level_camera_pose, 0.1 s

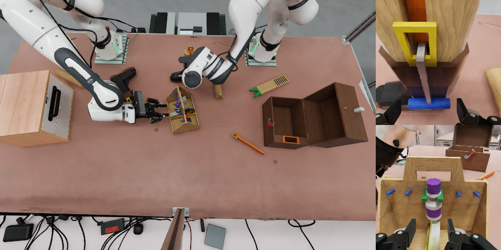R -116 808 360, 88 42 22, 24 -1 -97, 52. L 14 837 611, -1 77 64, 100 -1 3, 82. Camera 936, 0 95 32, 100 0 0
R471702340588542522524499403052 L504709403499577564600499503082

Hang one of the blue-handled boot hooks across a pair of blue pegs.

L504708403498576565600500503082
